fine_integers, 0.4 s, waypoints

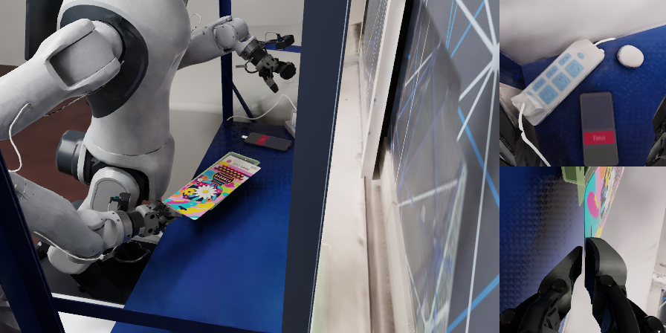R 137 -180 72, 55 79 -27, 15 23 96, 2. L 351 348 224, 79 -21 -58, -27 -96 -3, 121. Camera 490 -1023 803, -16 82 -55, 98 19 0
13718,-17959,7237,6673,21493,16169,191,35122,34832,22385,26781,-3876,13856,12060

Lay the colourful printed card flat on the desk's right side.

14270,-33264,5973,7536,21035,15441,0,35122,34832,22385,26781,-3876,13856,12060
